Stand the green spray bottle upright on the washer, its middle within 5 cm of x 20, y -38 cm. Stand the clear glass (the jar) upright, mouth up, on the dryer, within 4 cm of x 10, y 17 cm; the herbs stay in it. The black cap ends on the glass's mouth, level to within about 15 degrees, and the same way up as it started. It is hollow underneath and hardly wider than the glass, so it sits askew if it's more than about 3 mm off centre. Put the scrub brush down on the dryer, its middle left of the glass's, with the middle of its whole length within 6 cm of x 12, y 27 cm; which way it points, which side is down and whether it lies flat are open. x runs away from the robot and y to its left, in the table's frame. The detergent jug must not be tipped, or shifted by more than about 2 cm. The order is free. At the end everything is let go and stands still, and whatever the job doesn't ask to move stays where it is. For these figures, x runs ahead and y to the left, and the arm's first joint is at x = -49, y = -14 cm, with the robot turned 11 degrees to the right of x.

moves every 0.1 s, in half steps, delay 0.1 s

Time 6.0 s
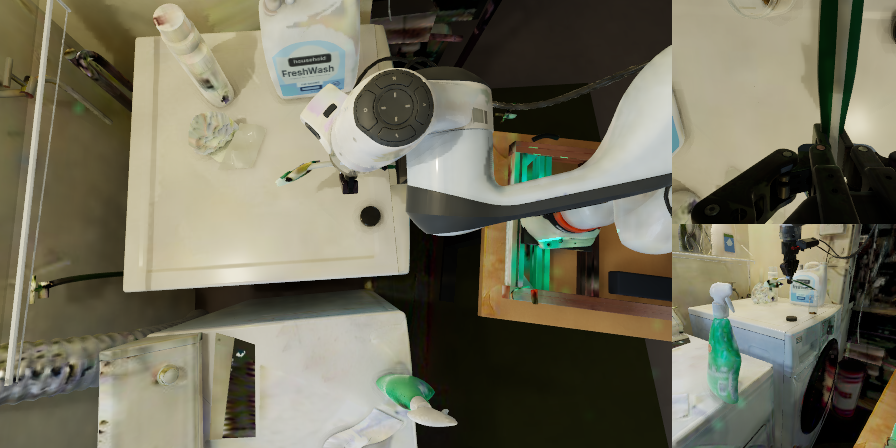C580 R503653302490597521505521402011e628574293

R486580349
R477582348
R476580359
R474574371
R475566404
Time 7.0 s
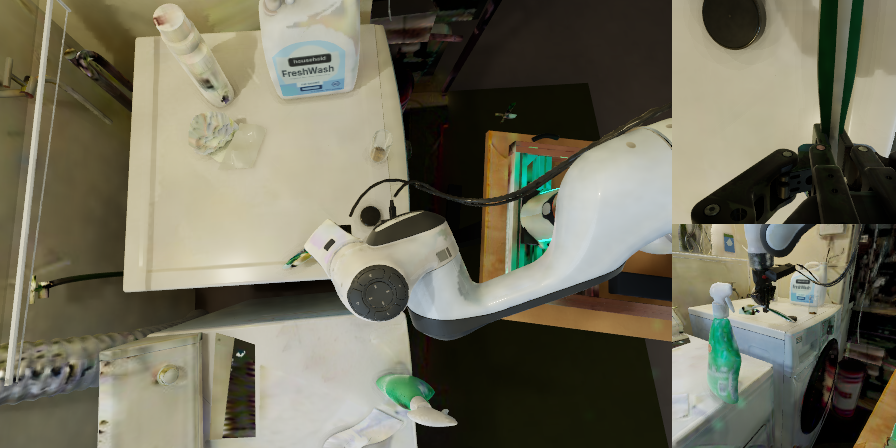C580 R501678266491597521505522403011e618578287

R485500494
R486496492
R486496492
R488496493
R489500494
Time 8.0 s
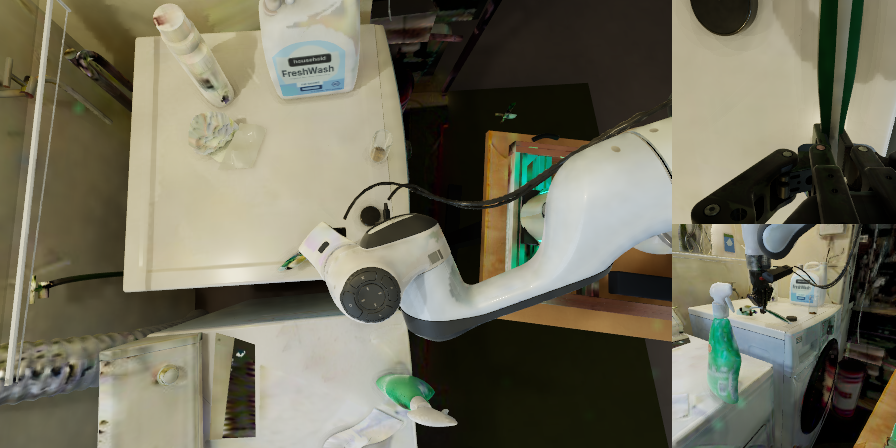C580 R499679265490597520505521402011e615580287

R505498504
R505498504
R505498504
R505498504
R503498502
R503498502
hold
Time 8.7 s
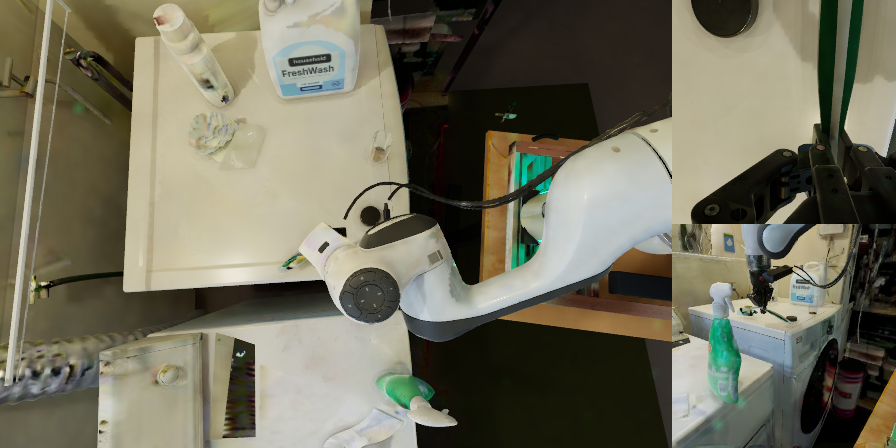C580 R499679265490597521505521402011e615580287

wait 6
R502504501
R502510501
R502510501
R502516501
R502522501
R502528501
R500532500
R496528499
R494530498
R490530497
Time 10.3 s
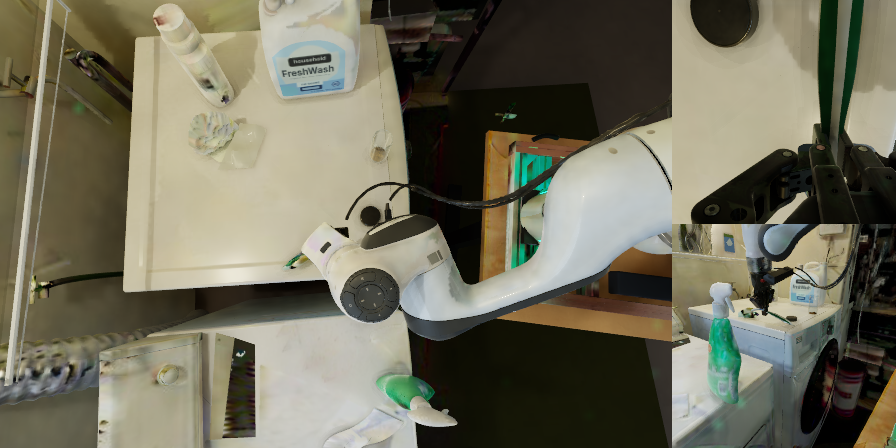C580 R501681266492597522506522403011e615580287

R490528497
R488524496
R490522497
R490522497
R490522497
R490522497
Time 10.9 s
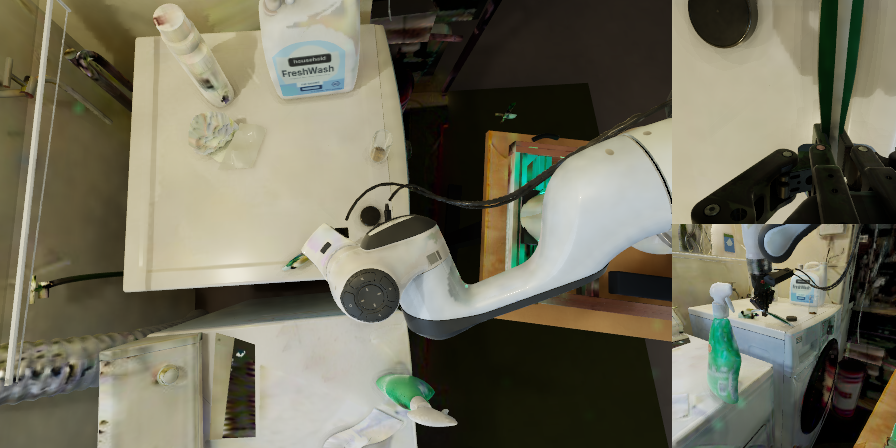C580 R500682266491597521506522403011e615580287

R491520498
R500500500500500500490
hold
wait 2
R500500500500500500532
R500500500500500500532
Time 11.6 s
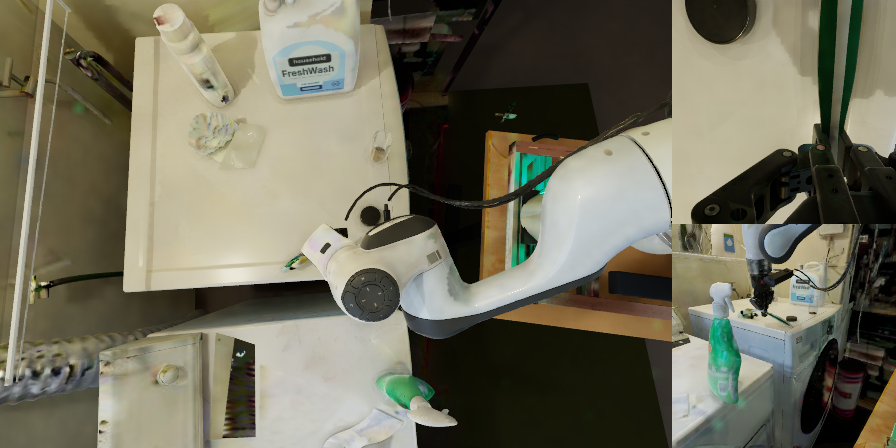C580 R500682266491597521506522403012e615580287

R500500500500500500530
R500500500500500500521
R500478500500500500513
R500456500
R510424510498502503513
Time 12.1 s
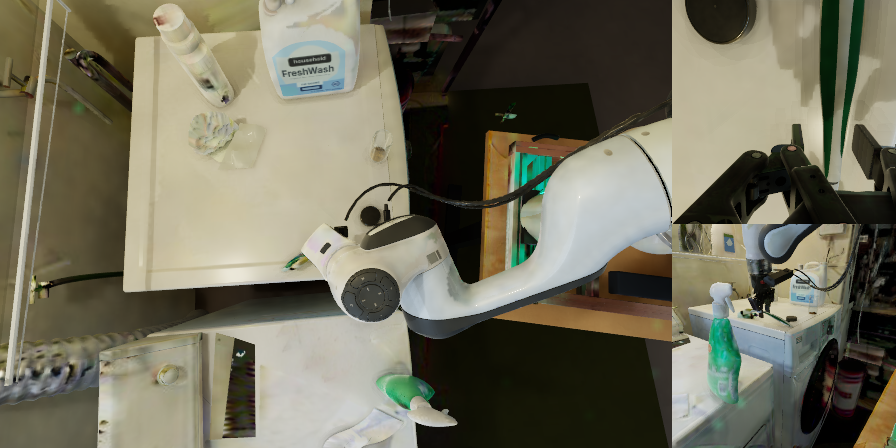C580 R499681266490597521506522403044e617579287

R522394521495504504511
R548388553491506506522
R572392581487506508513
R589416622484508511527
R602436647482510514518
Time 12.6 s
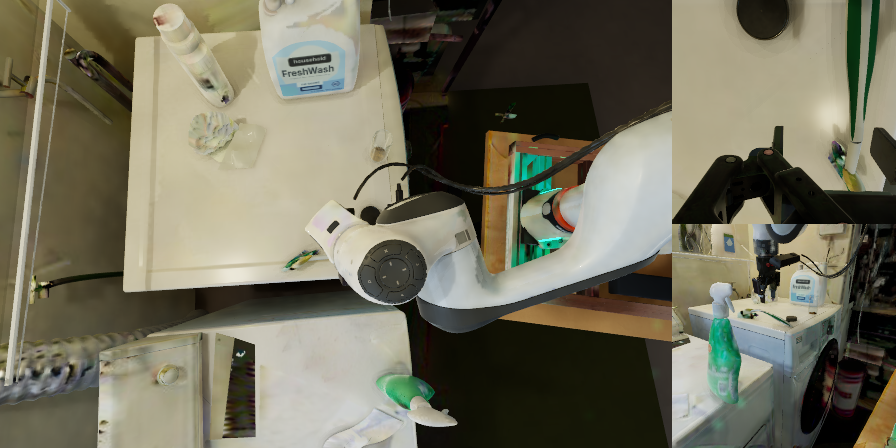C580 R502666273486597519502519402068e625575289

R604454661478510519520
R605464664479512522511
R606468659479510522500
R603468652480510523500
R593472630483506520500
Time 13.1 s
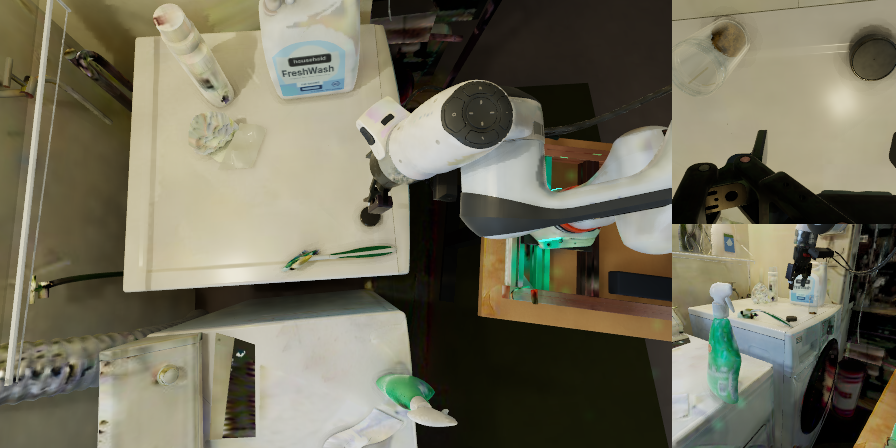C580 R518656309477597509491507401088e650569294

R582474611487504518500
R562488581490502513500
R543500560493500510500
R520514533495498506500
R505524514496498505500
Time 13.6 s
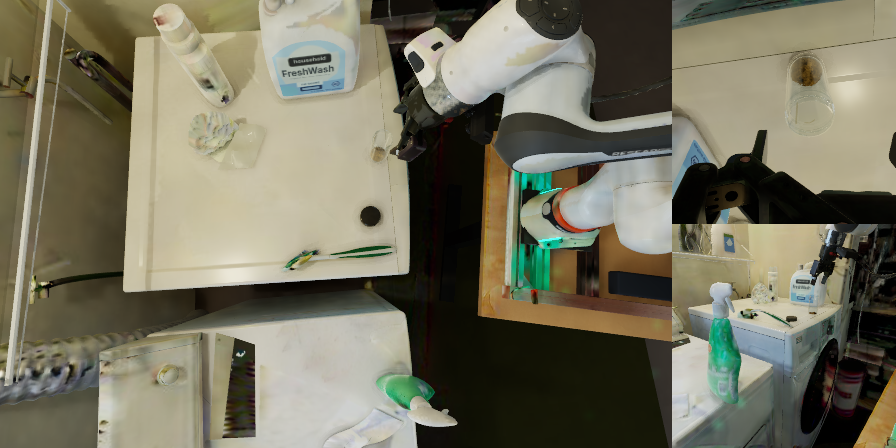C580 R529655327471596505487502401088e662569296

R499518502496498505500
R497510498
R494502498
R493498500
R493498500
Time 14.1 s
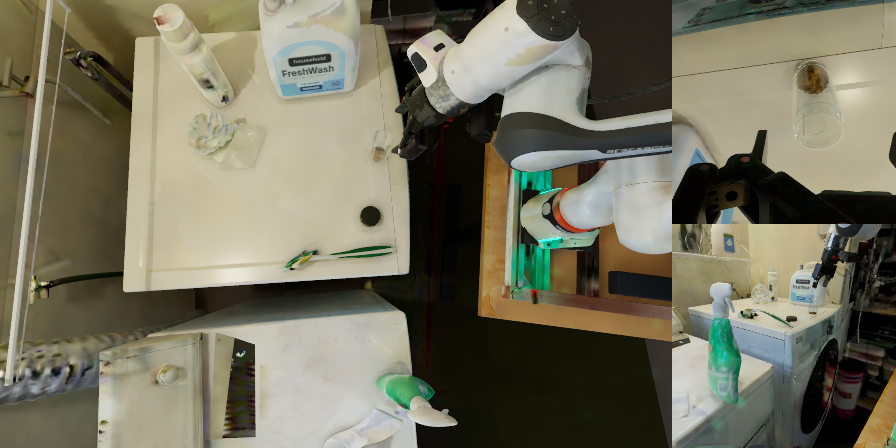C580 R530657327470595505488501401088e663569296

R496500502
hold
hold
hold
hold
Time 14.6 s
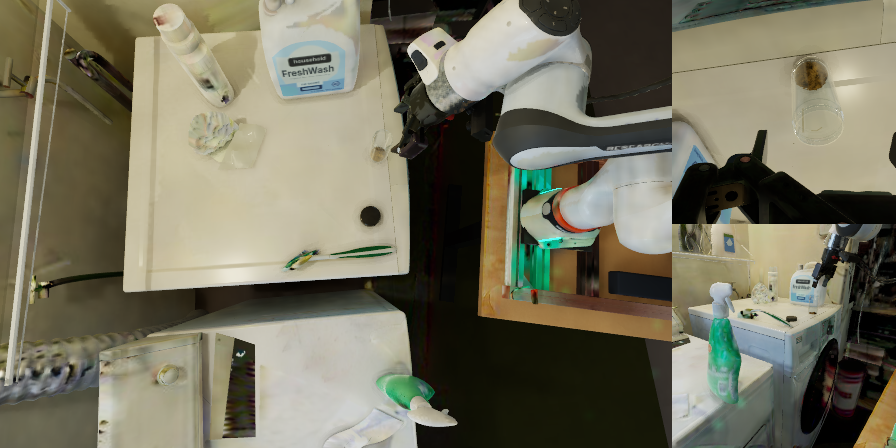C580 R529657328469595504488500401088e662569296

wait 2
R493522500500500500494
R489544502500500500494
R482566504500500500490
R478580503501500498495
R478574503501500498493
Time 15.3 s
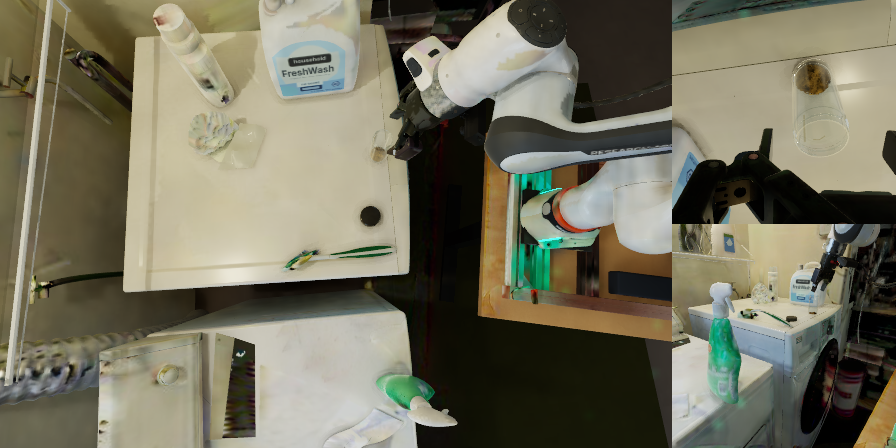C580 R528664328469595504488500401076e658569296

R478564503
R484540501500500500460
R490520497500498500460
R495504496500498500460
R498496496499498502460
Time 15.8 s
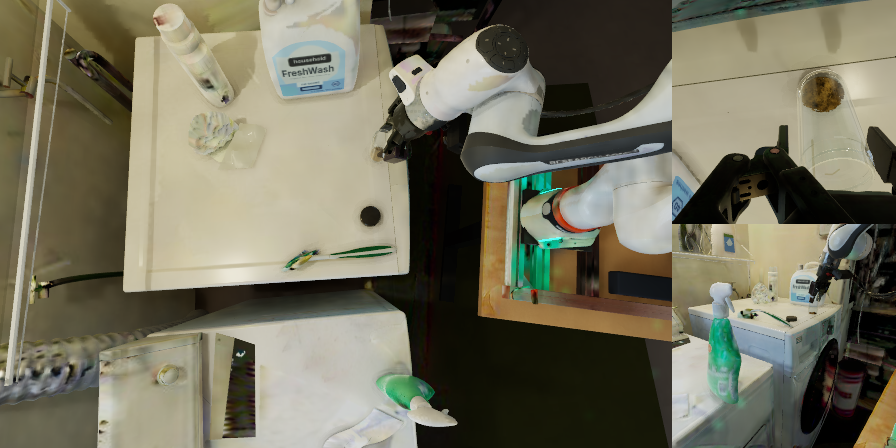C580 R525673329470595504488501401050e651569297

R498494496499500502460
R498494496499500502460
R499476494500500500460
R498458493500500500460
R498442469500496500490
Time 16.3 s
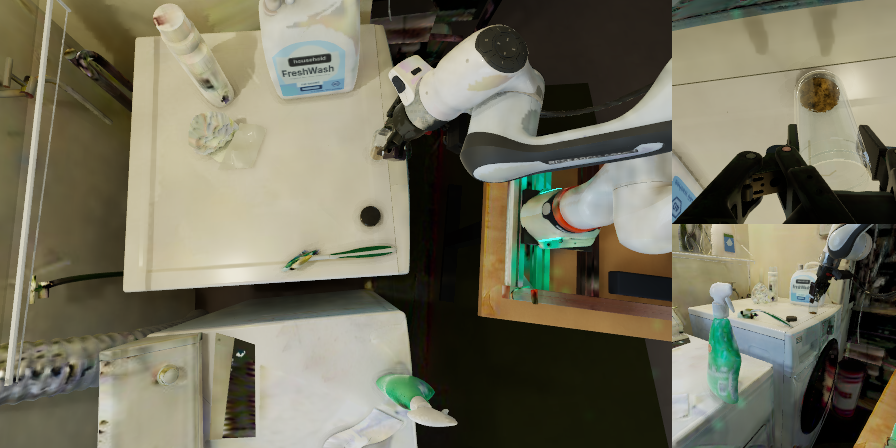C580 R524672329469595504488501401048e652569297

R502432447498492499490
R506434399500480497490
R509440364500470497490
R510448333500456497490
R513452320498446496490
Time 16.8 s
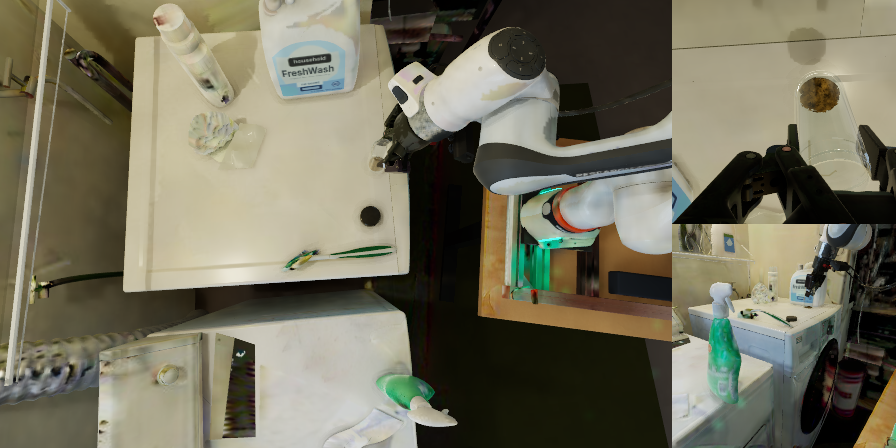C580 R523664315468595501499501400048e656569296

R514452318499438494490
R513448322501432496490
R509450324501426496490
R505452324501422496490
R499474324501418496490
